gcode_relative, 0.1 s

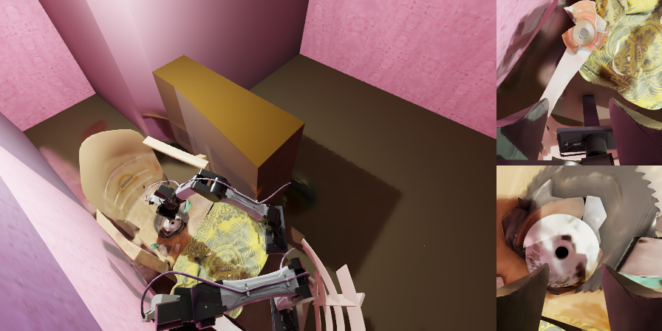R 525 -305 96, 53 0 -85, -18 -98 -11, 52. L 287 189 463, 38 -6 -92, -4 -100 4, 63. Camera 136 265 1327, -3 -58 -82, -100 5 0

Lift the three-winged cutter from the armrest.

T1 G91 G1 X-10.6 Y10.2 Z6.0 A-0.1 B-1.4 C1.0 S51.0
T2 G91 G1 X2.0 Y-0.3 Z-8.0 A-0.1 B0.5 C-0.5 S62.0
